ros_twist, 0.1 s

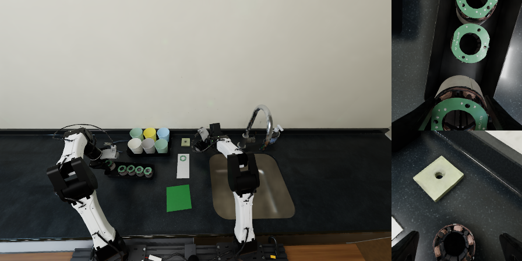R 542 -96 68, 48 50 -72, 71 -70 -1, 74. L 385 407 86, -1 -25 -97, -100 -4 2, 46. Camera -42 -38 849, 66 -3 -75, -2 -100 2

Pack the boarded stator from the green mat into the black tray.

right_twist: {linear: {x: 0.002, y: -0.007, z: -0.055}, angular: {x: 0.00, y: 0.00, z: 0.00}}
right_gripper: {position: 0.074}
left_twist: {linear: {x: -0.003, y: -0.012, z: -0.064}, angular: {x: 0.00, y: 0.00, z: 0.00}}
left_gripper: {position: 0.025}
